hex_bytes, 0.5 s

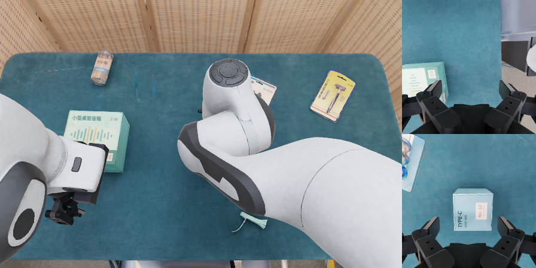R 55 737 279, 0 100 0, -6 0 -100, 85. L -228 567 103, 0 100 -3, -10 -3 -99, 85. Camera 859, 1 93 37, 100 -1 0

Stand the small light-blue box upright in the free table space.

8058269AC800800800003800800800800800800000
